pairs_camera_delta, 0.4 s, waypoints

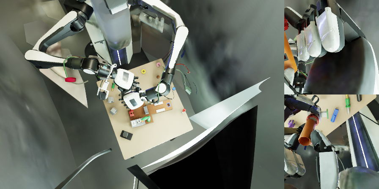R -88 -50 1300, 20 -19 96, -95 -29 14, 20, tips 44 96 65, 45 50 71, 22 75 5, 35 74 -9, 46 75 -28. L -82 -35 1382, -58 -73 37, -78 63 2, 28, tips 39 -100 72, 39 -45 74, 22 -73 14, 36 -74 -2, 51 -73 -16. Camera 1452, 0 -28 -96

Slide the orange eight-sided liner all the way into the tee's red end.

R: position x=-1 y=+1 z=-1 rotation rx=+0.0 ry=+0.1 rz=+0.0 grip=-20 thumb thumb_x=+0 thumb_y=+0 thumb_z=+0 index index_x=+0 index_y=+0 index_z=+0 | L: position x=-3 y=-1 z=-5 rotation rx=+0.5 ry=-1.5 rz=+0.6 grip=-15 thumb thumb_x=+0 thumb_y=+0 thumb_z=+0
